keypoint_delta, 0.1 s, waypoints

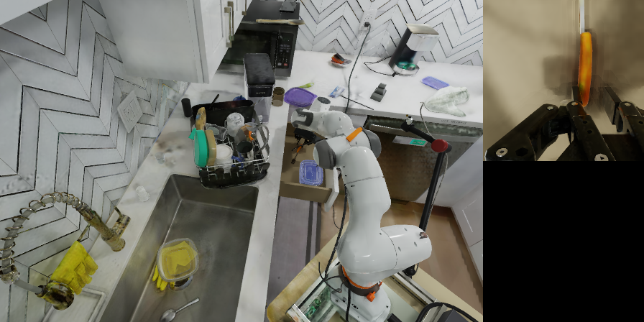R 356 1058 1048, -14 99 9, -84 -17 51, 28. Camera 872, 0 76 65, 100 0 0

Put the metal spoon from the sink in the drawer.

R497497501494499501501500496
